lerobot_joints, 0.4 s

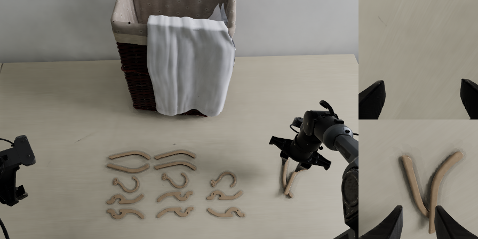R joints -6 103 -57 -4 56 28, 277 -341 67, -14 -4 -99, -52 -84 11, 33. L joints 30 84 -48 1 58 88, 205 427 124, 2 2 -100, -84 -54 -2, 80. Camera -2 3 855, 48 -1 -88, 0 -100 1
{"right_j1.pos": -6.1, "right_j2.pos": 102.7, "right_j3.pos": -56.9, "right_j4.pos": -4.4, "right_j5.pos": 55.7, "right_j6.pos": 27.8, "right_grip.pos": 33, "left_j1.pos": 29.6, "left_j2.pos": 83.8, "left_j3.pos": -48.4, "left_j4.pos": 0.8, "left_j5.pos": 57.7, "left_j6.pos": 88.0, "left_grip.pos": 80}

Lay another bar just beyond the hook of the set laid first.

{"right_j1.pos": -9.4, "right_j2.pos": 103.3, "right_j3.pos": -58.4, "right_j4.pos": -5.0, "right_j5.pos": 57.5, "right_j6.pos": 31.2, "right_grip.pos": 34, "left_j1.pos": 29.6, "left_j2.pos": 83.8, "left_j3.pos": -48.4, "left_j4.pos": 0.8, "left_j5.pos": 57.7, "left_j6.pos": 88.0, "left_grip.pos": 80}
